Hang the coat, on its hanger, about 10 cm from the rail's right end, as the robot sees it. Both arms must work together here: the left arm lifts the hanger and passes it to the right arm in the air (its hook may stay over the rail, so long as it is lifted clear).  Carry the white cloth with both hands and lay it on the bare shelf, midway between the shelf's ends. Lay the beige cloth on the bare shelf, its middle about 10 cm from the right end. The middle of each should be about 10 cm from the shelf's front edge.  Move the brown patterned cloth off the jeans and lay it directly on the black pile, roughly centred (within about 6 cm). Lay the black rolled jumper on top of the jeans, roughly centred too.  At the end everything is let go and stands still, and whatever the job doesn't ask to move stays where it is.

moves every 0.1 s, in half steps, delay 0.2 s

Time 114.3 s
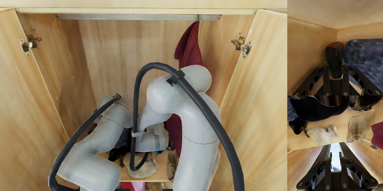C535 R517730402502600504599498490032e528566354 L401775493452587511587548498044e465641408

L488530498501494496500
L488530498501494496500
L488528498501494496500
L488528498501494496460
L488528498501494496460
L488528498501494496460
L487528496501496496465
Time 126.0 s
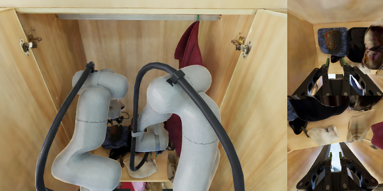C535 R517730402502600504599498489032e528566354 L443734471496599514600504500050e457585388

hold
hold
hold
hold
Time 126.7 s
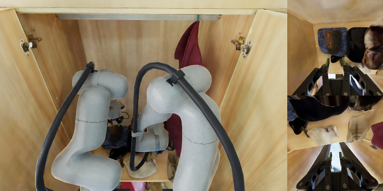C535 R517730402502600504599498489032e528566354 L443734471496599514600504500050e457585388

done
